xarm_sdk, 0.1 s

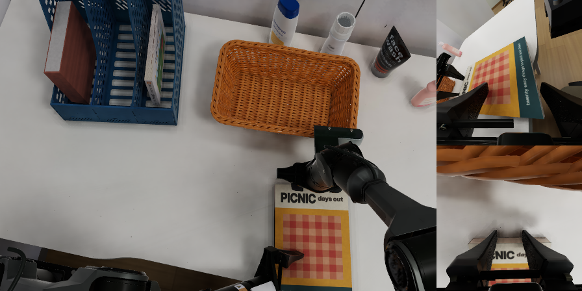R 316 -165 17, 10 3 -99, 13 -99 -2, 46. L 112 -159 12, 41 -71 -57, -87 -11 -49, 100. Camera 64 -18 937, 30 6 -95, 20 -98 0
right.set_servo_cartesian([316.3, -164.6, 17.0, -178.9, -5.9, 7.3])
right.set_gripper_position(394)
left.set_servo_cartesian([111.6, -159.4, 11.9, -139.6, -41.5, -112.4])
left.set_gripper_position(846)

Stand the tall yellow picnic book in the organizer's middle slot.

right.set_servo_cartesian([285.7, -172.5, 9.0, -180.0, 1.5, 7.3])
right.set_gripper_position(390)
left.set_servo_cartesian([112.8, -158.9, 14.2, -139.4, -41.6, -112.7])
left.set_gripper_position(850)
